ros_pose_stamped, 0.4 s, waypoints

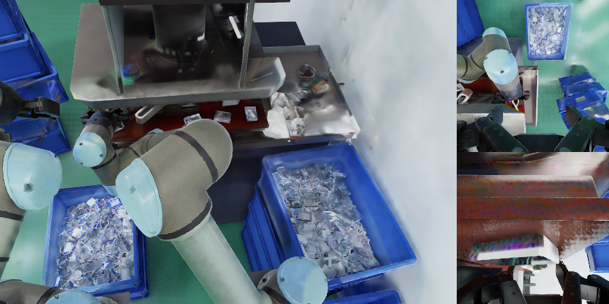R 636 208 156, 88 -2 -48, 2 100 -1, 56. L 372 297 440, 47 -3 -88, 2 100 -2, 88. Camera -113 5 995, 53 -16 -83, -17 -98 8
right_pose: {position: {x: 0.6358, y: 0.2077, z: 0.1556}, orientation: {x: 0.006, y: 0.859, z: -0.007, w: 0.511}}
right_gripper: {position: 0.0560}
left_pose: {position: {x: 0.3720, y: 0.2968, z: 0.4397}, orientation: {x: 0.009, y: 0.970, z: -0.011, w: 0.243}}
left_gripper: {position: 0.0876}

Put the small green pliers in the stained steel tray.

right_pose: {position: {x: 0.6343, y: 0.2067, z: 0.1603}, orientation: {x: 0.010, y: 0.858, z: -0.007, w: 0.513}}
right_gripper: {position: 0.0003}
